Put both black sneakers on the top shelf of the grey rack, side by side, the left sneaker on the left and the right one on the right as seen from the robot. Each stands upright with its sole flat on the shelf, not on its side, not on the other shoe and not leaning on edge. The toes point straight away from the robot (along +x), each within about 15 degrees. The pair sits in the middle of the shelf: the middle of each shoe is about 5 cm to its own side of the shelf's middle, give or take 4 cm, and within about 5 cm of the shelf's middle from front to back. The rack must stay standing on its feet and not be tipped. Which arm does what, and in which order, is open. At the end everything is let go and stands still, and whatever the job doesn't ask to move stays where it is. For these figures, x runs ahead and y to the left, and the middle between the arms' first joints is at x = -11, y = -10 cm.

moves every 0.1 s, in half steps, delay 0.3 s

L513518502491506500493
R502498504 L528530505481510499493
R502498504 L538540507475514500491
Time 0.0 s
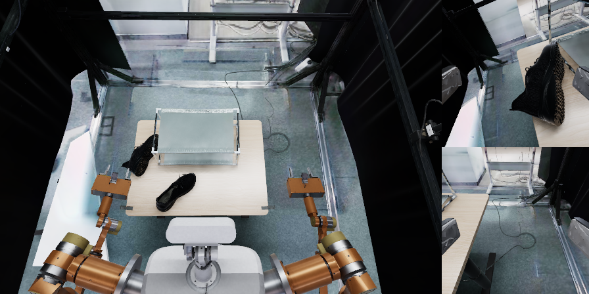C568 R605803345499538593600498502084e614788194 L376800344499536593595530489084e363788194

L544544506472516499492
L547538502470516498490
L549530498468518499492e436498592
L548524492469516501490e447498592
L548518488469516501492
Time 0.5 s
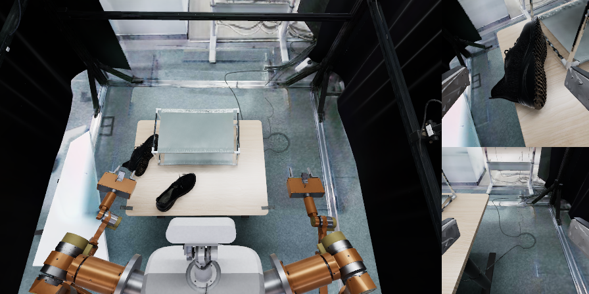C568 R605803345499538593600498502084e614788194 L382810344507553584594526476071e351788204

L553510480469516501490
L553504476469516501492
L555500471469514501490
L556496465469514501492
L559494461468514499493
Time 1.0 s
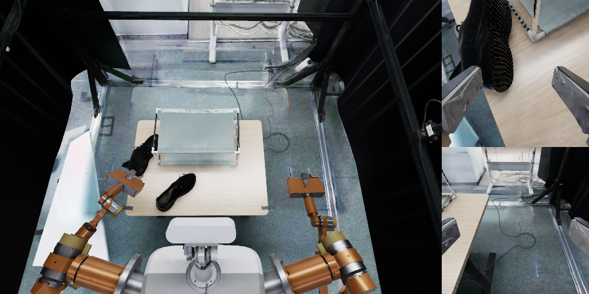C568 R605803345499538593600498502084e614788194 L396819340518579558588514454051e339789231

L560492460469514501495
L561490458469514501500
L559492454469514501500
L538494473484508500500e544512531
L539494475484508500500e549512528
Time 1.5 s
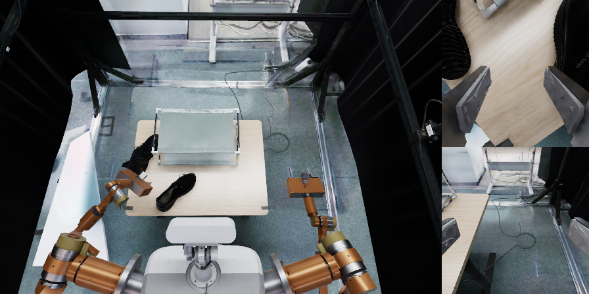C568 R605803345499538593600498502084e614788194 L410818330522594527580499440039e345791254

L551496459473512501500
L539494472481510499500
L531496477486506499500
L532498471482506501500
L533496473484508500500
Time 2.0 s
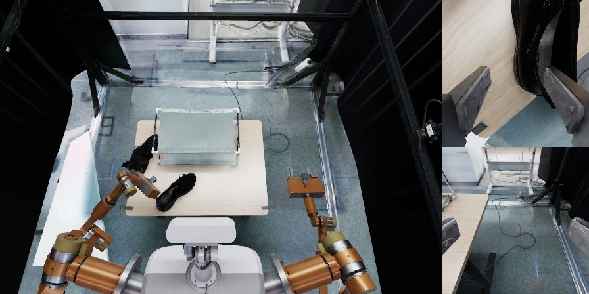C568 R605803345499538593600498502084e614788194 L421818321522597504574485434039e358793266

L528496480488506499500
L517498486493504499500
L514498488495502498500e526506497
L516500487495502498500e528508496
L518500488496504500500
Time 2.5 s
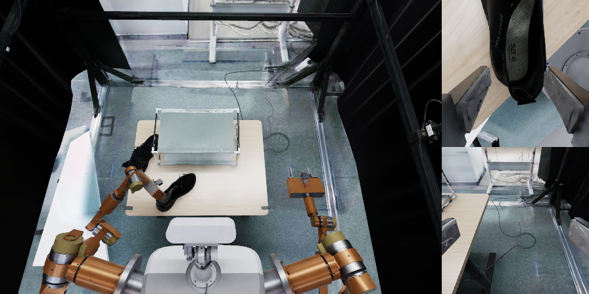C568 R605803345499538593600498502084e614788194 L427818315521597489571477433039e365794271

L513498491496504500500
L511498492495502498500
L510498490
L513498491497502499500
L511500492496502500500
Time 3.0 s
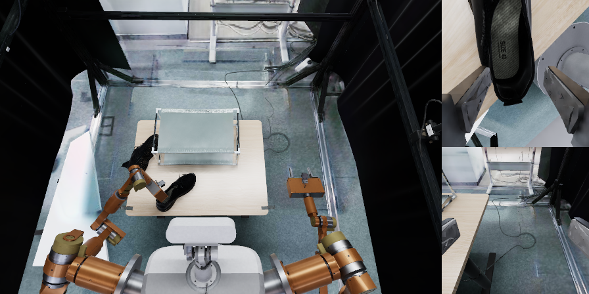C568 R605803345499538593600498502084e614788194 L430818312520596483569473433039e370795272

L507498496
L505498497
L505498497
L505498497
L504498498
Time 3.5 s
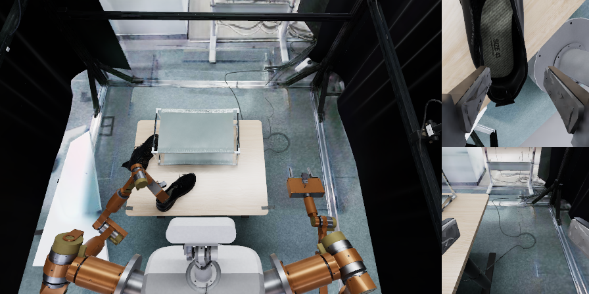C568 R605803345499538593600498502084e614788194 L431818311520596479568471433039e372795272

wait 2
L507512496
L511526492502498499500
L510530490
L508534489
L507536492
L507536492
L507536492
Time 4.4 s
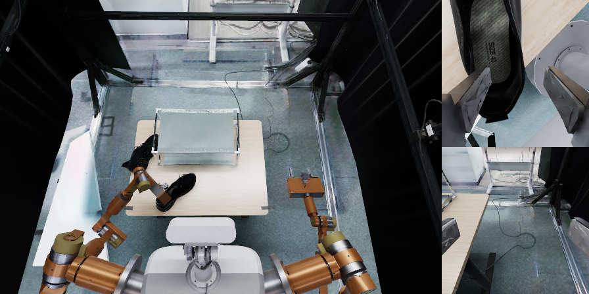C568 R605803345499538593600498502084e614788194 L433823309520596481569472434039e371796269

L507532492
L503522494
L503518496
L504518495
L503514496e509504486
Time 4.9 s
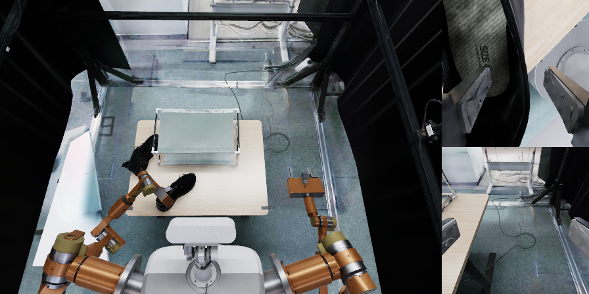C568 R605803345499538593600498502084e614788194 L435832308520596481569472434039e370797264

L501512497
L503508496
L502506499
L504508498
L504510498
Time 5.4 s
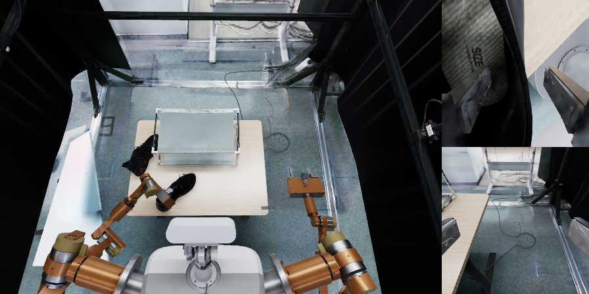C568 R605803345499538593600498502084e614788194 L436836306520596480569472433039e371798262

L501508497
L499504498
hold
hold
hold
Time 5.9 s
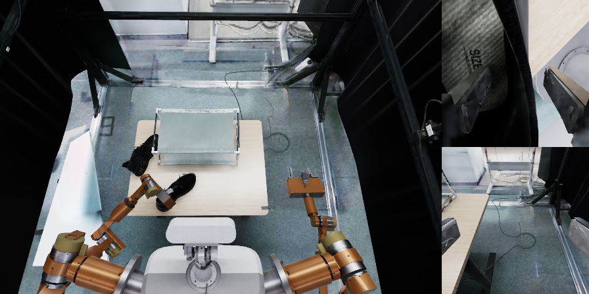C568 R605803345499538593600498502084e614788194 L436838306520596480569472434039e371798261

L500500500500500500461
L500500500500500500461
L502500499500500500482
L500500500500502500493
L500500500500502500493
L501500502502502499493
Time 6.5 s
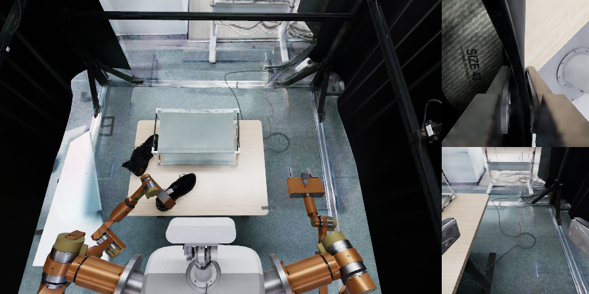C568 R605803345499538593600498502084e614788194 L437838306521596480570472434008e371798261

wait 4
L503482501500498500493
L506462499500496500493
L513442500500490500493
L518426499502486499493
L522414499502484499493
L527408499502482499493
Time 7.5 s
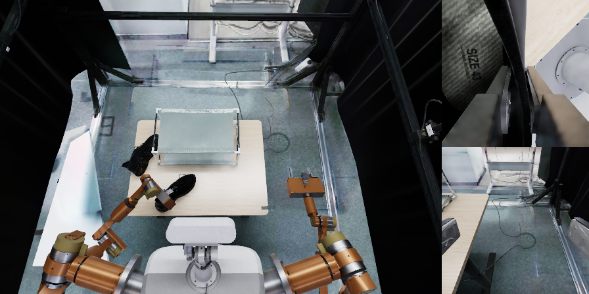C568 R605803345499538593600498502084e614788194 L437833305520596480571472436008e373798262

L530406500501480497493
L528406501501480497493
L529406507502480499493
L531408511500480500493
L531410524499480498493
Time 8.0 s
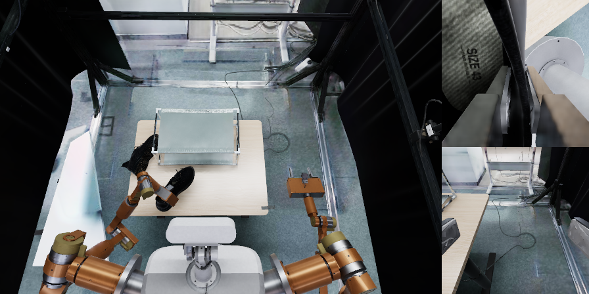C568 R605803345499538593600498502084e614788194 L443809304523596485582472449008e388797269

L532412537499478498493
L526426540500482500493e534454579
L521440539500486500493e507458576
L506470524500492500493
L503492505
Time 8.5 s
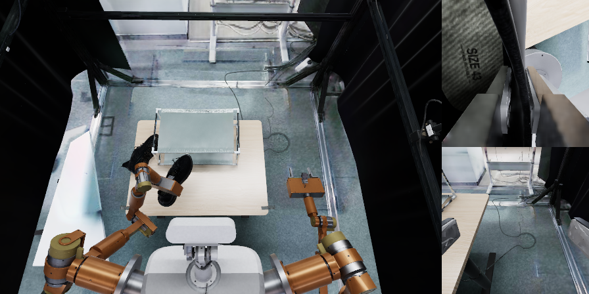C568 R605803345499538593600498502084e614788194 L451786310526596489590471467008e409790283

hold
hold
hold
hold
L506498528500496500493
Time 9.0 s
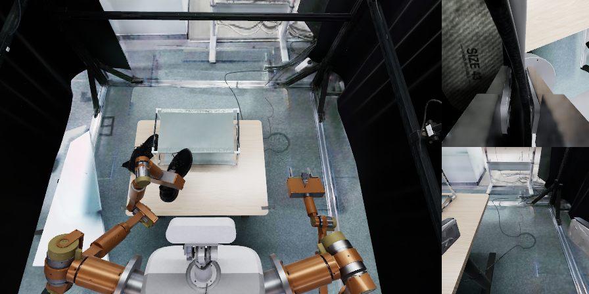C568 R605803345499538593600498502084e614788194 L453780314526596490592472473008e410785292

L511498558500492500493
L512498569500490500493e461474550
L511498567500490500493e460472551
L508496566501490502493
L509496568500490500493
L512498569500492500493
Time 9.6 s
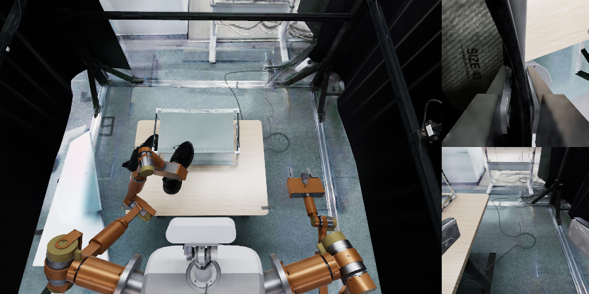C568 R605803345499538593600498502084e614788194 L455780326528596491593471478008e407781298

L513498566500492500493
L511498567500490500493
L510500569500490500493e489468535
L511498567500492500493e491468534
L509498568501492502493
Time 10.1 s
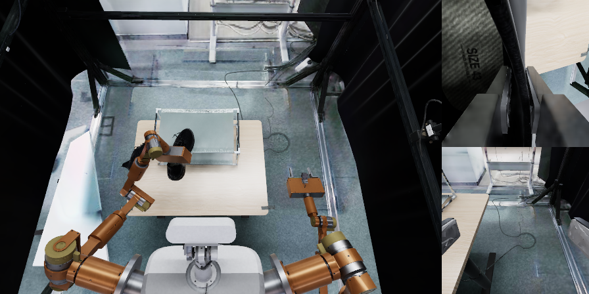C568 R605803345499538593600498502084e614788194 L459780343528596493595471486008e404774308

L511500567500492500493
L511500567500492500493
L509504568500490500493
L508506566500492500493
L508506557500494500493
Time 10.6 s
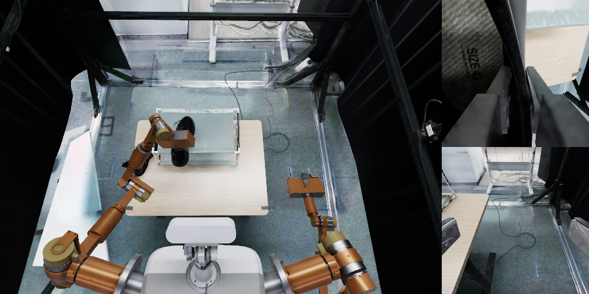C568 R605803345499538593600498502084e614788194 L462780361529596495596471495008e403767315

L506502536
L503508526500496500493
L504514528
L503514523500498500493
L502510520
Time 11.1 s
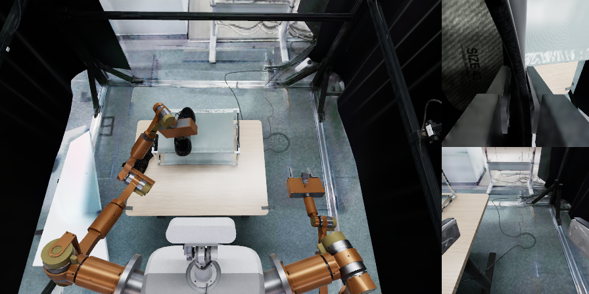C568 R605803345499538593600498502084e614788194 L464781375529596497596471501008e404760321

L501512511
L499512503
L499512498
L500510500
L500510500
